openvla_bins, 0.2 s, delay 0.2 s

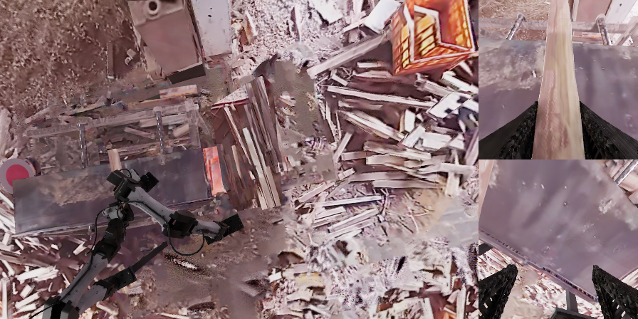R -441 132 1129, -6 8 100, 69 -72 10, 93. L -574 221 1163, -21 -69 69, 97 -25 4, 46. Camera 1497, 0 -12 -99

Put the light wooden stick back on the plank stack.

127 125 129 128 131 156 254 150 128 129 128 130 141 1
